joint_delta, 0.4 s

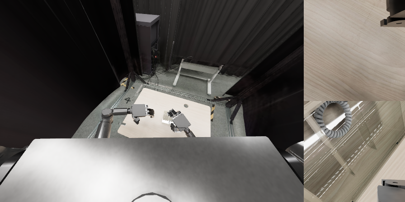R joints -114 81 -140 75 15 57 138, 354 -179 85, 40 21 -89, -91 -1 -41, 62, tips -59 -56 143, -75 -127 142, -52 -146 140, -6 -89 61. L joints -88 -107 -105 81 -57 -86 -63, 359 73 114, -8 16 -98, 60 -78 -18, 110, tips -60 56 144, -86 177 130, -66 207 125, -11 105 32. Torso joints 11. Base. Camera 59 -1 796, 57 0 -82, -1 -100 0

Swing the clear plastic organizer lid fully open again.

R483475517640517389479502t500500500i500500500r500500500 Lt500500500i500500500m499501500r500500501 B500500500
